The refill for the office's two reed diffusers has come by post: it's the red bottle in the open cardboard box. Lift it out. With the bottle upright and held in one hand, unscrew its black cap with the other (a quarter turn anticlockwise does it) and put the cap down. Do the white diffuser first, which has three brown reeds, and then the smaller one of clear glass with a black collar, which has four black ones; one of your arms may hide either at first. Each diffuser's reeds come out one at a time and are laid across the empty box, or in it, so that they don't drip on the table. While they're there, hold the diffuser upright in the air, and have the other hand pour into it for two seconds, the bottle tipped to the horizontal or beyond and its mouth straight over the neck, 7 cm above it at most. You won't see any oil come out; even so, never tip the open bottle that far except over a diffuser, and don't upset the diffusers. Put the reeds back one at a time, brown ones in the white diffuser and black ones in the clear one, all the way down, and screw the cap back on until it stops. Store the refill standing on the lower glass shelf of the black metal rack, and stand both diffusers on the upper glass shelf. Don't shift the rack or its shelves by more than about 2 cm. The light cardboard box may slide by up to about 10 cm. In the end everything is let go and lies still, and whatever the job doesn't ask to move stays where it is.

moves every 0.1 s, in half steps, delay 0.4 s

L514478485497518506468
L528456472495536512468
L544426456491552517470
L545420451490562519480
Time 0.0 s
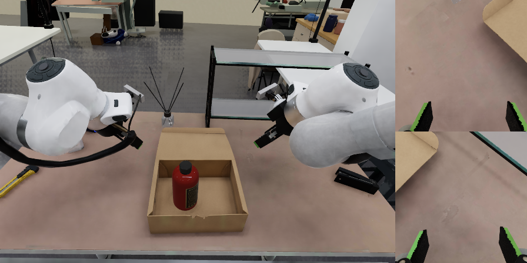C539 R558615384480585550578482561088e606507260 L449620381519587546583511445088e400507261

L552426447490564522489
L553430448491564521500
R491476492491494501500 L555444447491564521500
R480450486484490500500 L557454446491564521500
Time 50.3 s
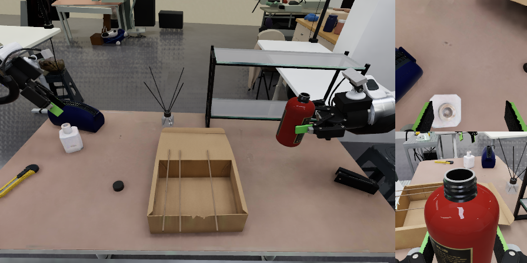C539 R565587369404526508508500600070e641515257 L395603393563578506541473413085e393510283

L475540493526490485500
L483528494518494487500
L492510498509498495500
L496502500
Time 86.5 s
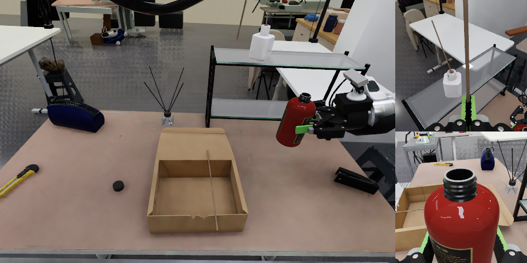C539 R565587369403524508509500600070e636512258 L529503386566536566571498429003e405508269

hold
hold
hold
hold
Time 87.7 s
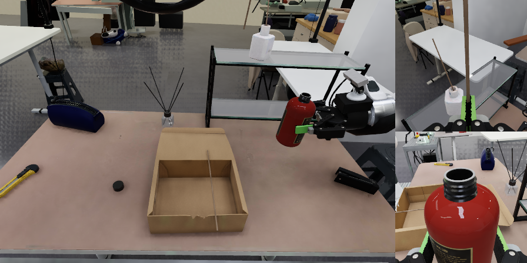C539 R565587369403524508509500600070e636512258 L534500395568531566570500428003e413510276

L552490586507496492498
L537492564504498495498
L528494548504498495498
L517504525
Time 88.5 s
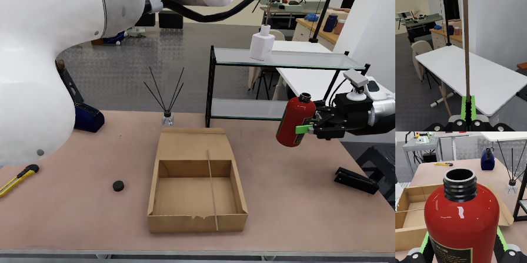C539 R565587369403524508509500600070e636512258 L555501430567518572573500432003e442533305

L499518498
L499514498
L499514498
L497508499
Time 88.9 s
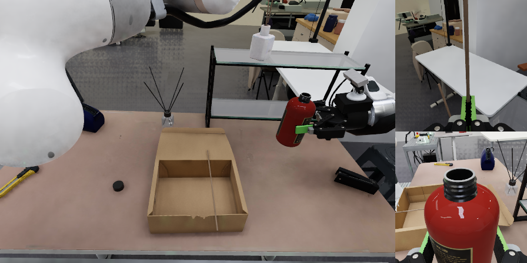C539 R565587369403524508509500600070e636512258 L556504431567517572574500432003e443535306

hold
hold
hold
hold
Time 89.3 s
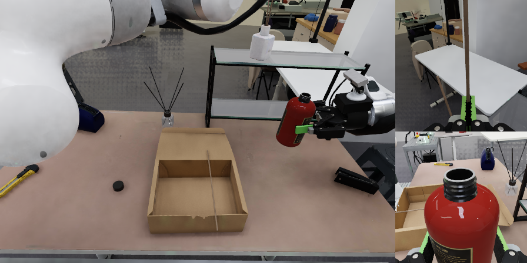C539 R565587369403524508509500600070e636512258 L556507431567517572573500432003e443534306

hold
hold
L500516500
L500532500
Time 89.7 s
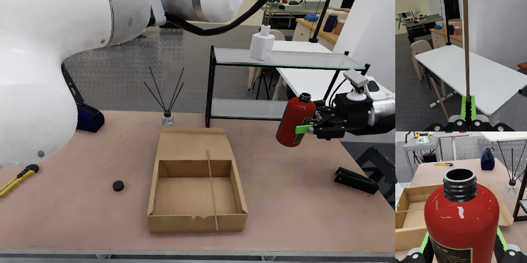C539 R565587369403524508509500600070e636512258 L556508431567517572573500432003e443534306

L503544498500502504498
L506544499501502509498
L509540499499504514498
L512542500501504518498
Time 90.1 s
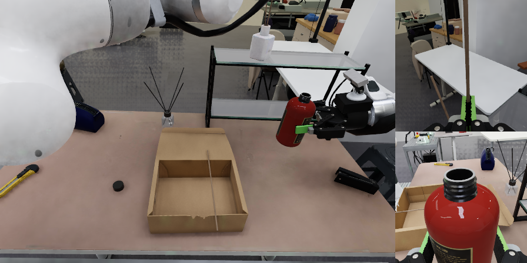C539 R565587369403524508509500600070e636512258 L556509431567517572573500432003e442533305

L509542499501504518498
L505542501500502516498
L503540501499502514498
L503532501501502513498
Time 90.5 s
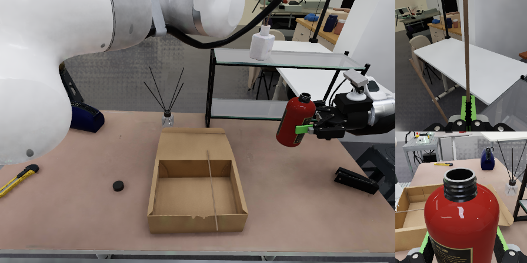C539 R565587369403524508509500600070e636512258 L557519431567523571572506430003e442533305

L501518502500502507498
L501506502
hold
hold
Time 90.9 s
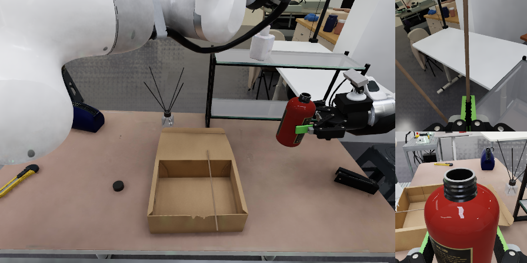C539 R565587369403524508509500600070e636512258 L558527431566530569569514429003e442533305

hold
hold
L501500502500500500514
L501500502500500500512
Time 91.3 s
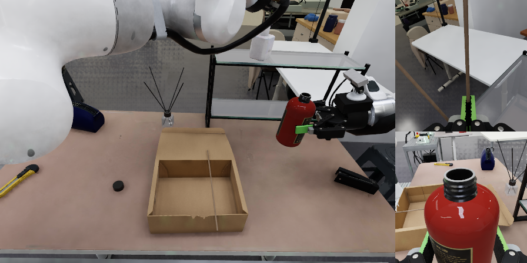C539 R565587369403524508509500600070e636512258 L558529431565531569568515428003e442533306

L500500500500500500510
L500500500
hold
hold
hold
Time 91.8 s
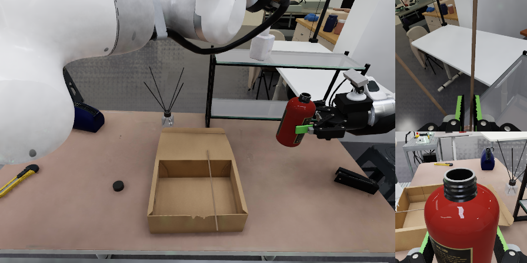C539 R565587369403524508509500600070e636512258 L559529431565531569568515428014e442534306

hold
hold
hold
hold
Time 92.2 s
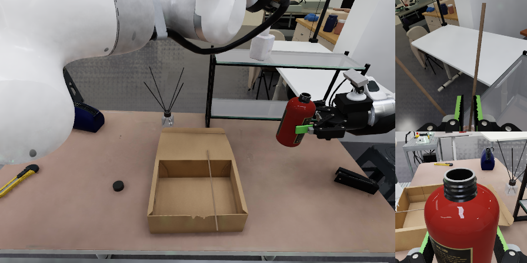C539 R565587369403524508509500600070e636512258 L559529431565531569568515428015e441533305

L478496478
L459490457
L428494419494496501500
L414504399488494503500
L419542399466486508506
L434574409448480514506
L453590426437476518500
L461588432437474515500
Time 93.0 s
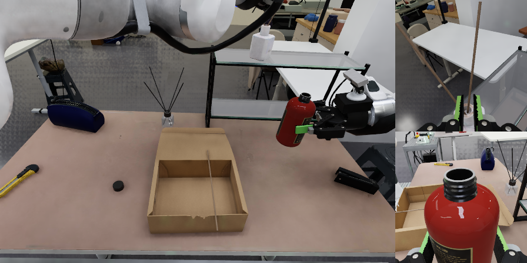C539 R565587369403524508509500600070e636512258 L549527421565534569569513429015e433523296

L459596433438474517500
L463594431440474516500
L463598424440474516500
L460600426443474517500
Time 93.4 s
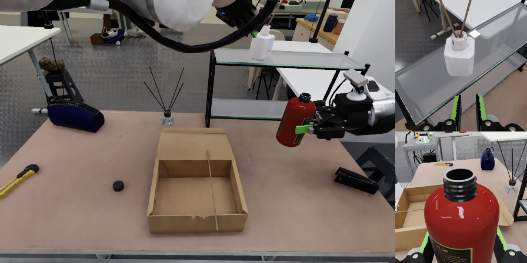C539 R565587369403524508509500600070e636512258 L536542402551564558578494438021e422513283

L462606427450474517500
L464608426455474519500
L468608424463474519500
L468608424465476520500
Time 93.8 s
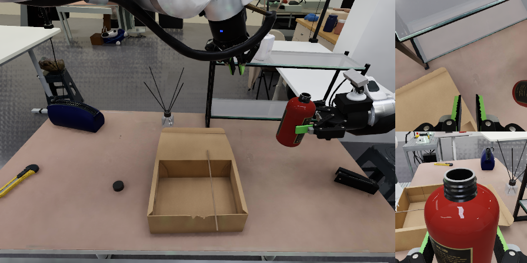C539 R565587369403524508509500600070e636512258 L528563386532590531590481460021e422513282

L470604427472478519500
L470602432473478518500
L476584442478482515500
L479570452482486513500
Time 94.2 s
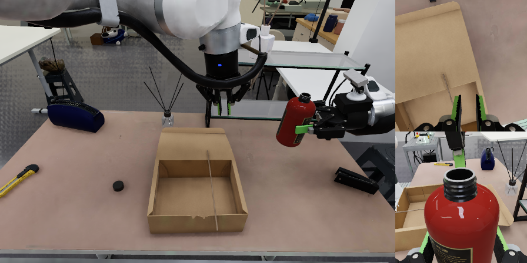C539 R565587369403524508509500600070e636512258 L520586370516599504598485484021e424514284

L487544470489488509500
L490530478492492507500
L496512493
L499506498
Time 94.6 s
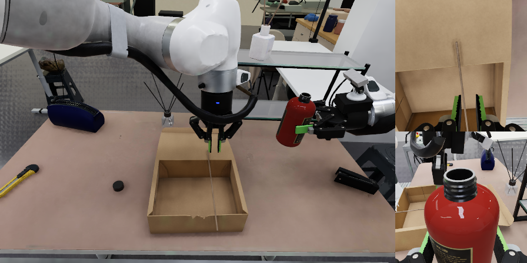C539 R565587369403524508509500600070e636512258 L514606356504599487600496499021e426515284

hold
hold
hold
L500514479
